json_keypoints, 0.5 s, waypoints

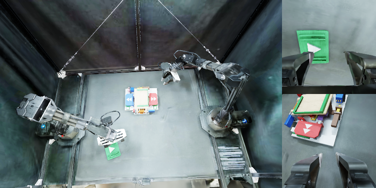R 273 -156 83, -26 58 -77, 96 25 -13, 27. L -103 165 76, 2 -3 -100, 27 -96 3, 60. Camera -269 8 1036, 44 -1 -90, -5 -100 -2
{"right": {"points": [303.7, -226.1, 175.3, 250.2, -162.2, 85.9, 295.0, -150.5, 79.7]}, "left": {"points": [-105.6, 168.7, 195.5, -91.9, 126.9, 77.0, -113.7, 203.7, 74.3]}}

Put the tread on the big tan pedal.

{"right": {"points": [307.2, -226.6, 176.2, 253.9, -162.1, 87.0, 299.4, -150.7, 80.7]}, "left": {"points": [-123.3, 189.8, 178.9, -111.3, 151.4, 58.9, -134.3, 228.5, 58.9]}}
